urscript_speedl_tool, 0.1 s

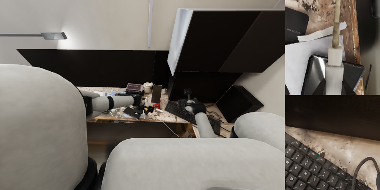R 346 561 466, 16 65 74, 98 -21 -2, 89. L -25 635 408, -1 100 2, -26 1 -96, 15. Base. Camera 693, 0 72 70, 100 0 0

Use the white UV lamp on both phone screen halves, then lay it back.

speedl(in_tool([0.000, 0.000, 0.000, 0.00, 0.00, 0.00]), a=5) # right
rq_move(3) # right
speedl(in_tool([0.159, -0.002, -0.024, 0.04, 0.07, 0.08]), a=5) # left
rq_move(254) # left
set_base([0.000, 0.000, 0.00])
